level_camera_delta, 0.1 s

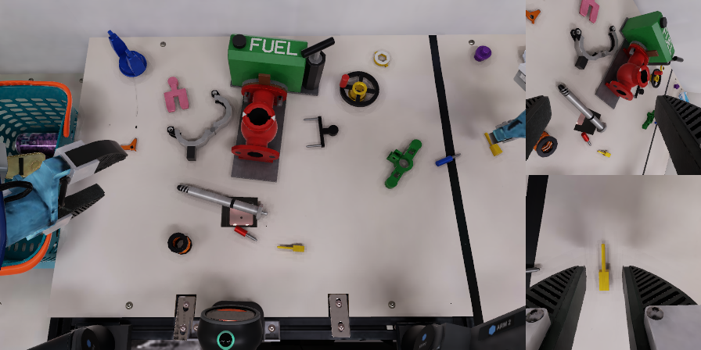R 465 657 276, -4 99 16, 95 -1 30, 30. L -231 503 150, 48 64 60, 58 -74 34, 93. Camera 709, -1 96 28, 100 1 0

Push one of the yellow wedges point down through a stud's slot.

R497519504501499500499 L500500500500500500501
